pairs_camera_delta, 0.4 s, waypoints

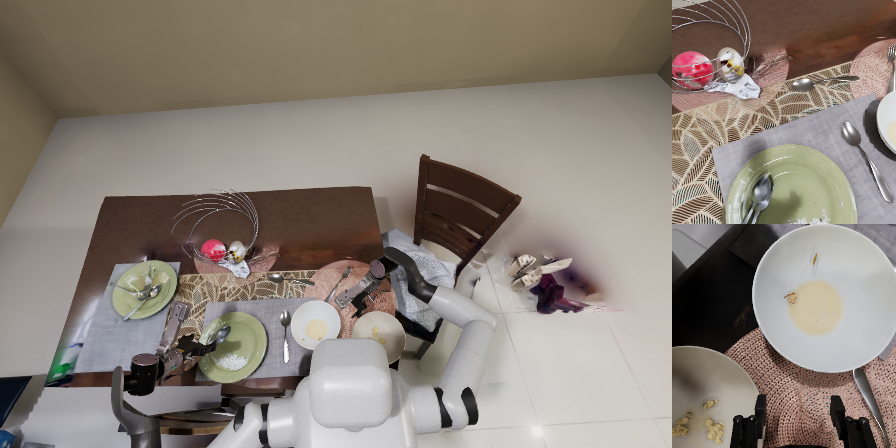R 49 302 1273, -42 68 61, -61 -70 37, 54. L -412 360 1086, 19 0 98, 96 22 -18, 71. Camera 1373, -3 -55 -83

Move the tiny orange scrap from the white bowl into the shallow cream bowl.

R: position x=-49 y=+21 z=-10 rotation rx=+5.4 ry=-12.8 rz=-26.4 grip=-23
